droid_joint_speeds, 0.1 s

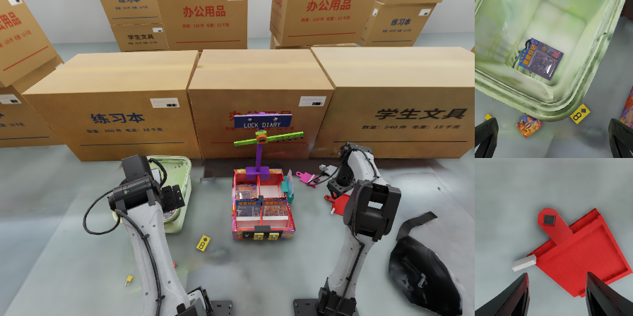R joints -19 125 109 -74 6 -48, 395 -356 82, -3 -11 -99, 48 -87 8, 51. L joints 25 73 87 -78 1 2, 247 313 273, 42 17 -89, 38 -92 0, 95. Camera -71 69 822, 68 1 -73, -1 -100 -2

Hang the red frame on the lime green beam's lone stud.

[0.05, 0.14, 0.22, -0.12, 0.06, -0.67, 0.47, 0.00, 0.00, 0.00, 0.00, 0.00, 0.00, 0.02]
